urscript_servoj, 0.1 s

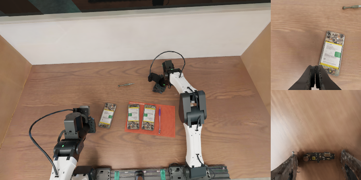R joints 6 142 113 -47 -20 -55, 519 -136 15, 20 35 -92, 89 -45 2, 62. L joints -1 50 34 -31 0 -1, 266 252 152, 69 1 -73, 1 -100 0, 0. Camera 35 3 873, 48 0 -88, -3 -100 -2
servoj([0.1100, 2.4699, 1.9700, -0.8264, -0.3428, -0.9578]) # right
rq_move(83) # right
servoj([-0.0237, 0.8705, 0.6003, -0.5466, -0.0082, -0.0110]) # left
rq_move(255) # left

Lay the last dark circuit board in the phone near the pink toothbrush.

servoj([0.1112, 2.4721, 1.9611, -0.8235, -0.3503, -0.9578]) # right
